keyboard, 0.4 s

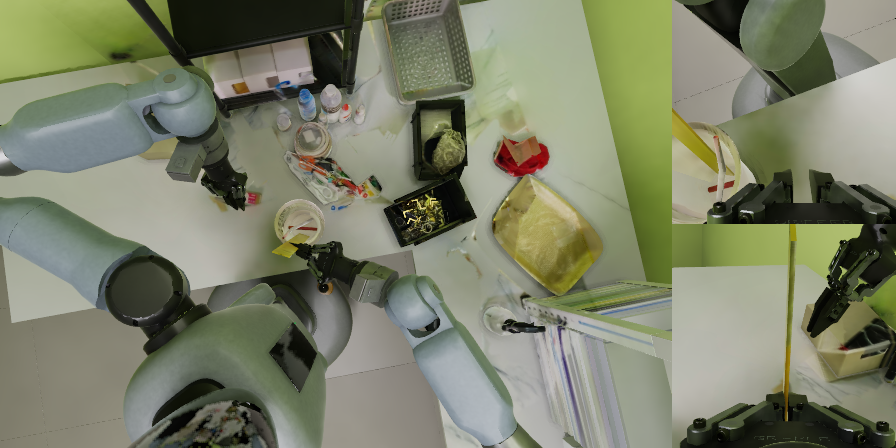R -90 817 6, -80 49 35, 32 -15 94, 3. L -211 833 91, 8 89 -45, -98 17 15, 15. Camera 1052, 1 100 6, 100 -1 0

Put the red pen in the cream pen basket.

R> f10 w1 x3 L> x1
